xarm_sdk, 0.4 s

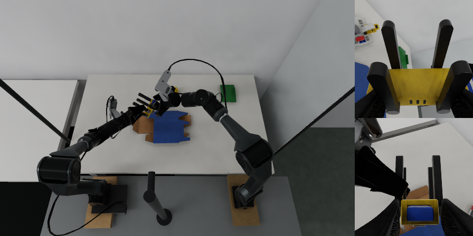R 326 81 258, 27 74 -61, 94 -35 -2, 44. L 316 146 199, 66 -73 -17, -11 -32 94, 68. Camera -160 -27 1014, 48 1 -88, 3 -100 0
right.set_servo_cartesian([326.0, 81.0, 258.4, -178.5, -52.4, 68.2])
right.set_gripper_position(399)
left.set_servo_cartesian([315.7, 146.0, 199.2, 100.0, -16.9, 39.3])
left.set_gripper_position(613)

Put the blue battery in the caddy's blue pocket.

right.set_servo_cartesian([325.9, 79.6, 264.4, -179.0, -52.5, 68.6])
right.set_gripper_position(92)
left.set_servo_cartesian([315.8, 146.1, 199.2, 100.1, -16.8, 39.3])
left.set_gripper_position(365)
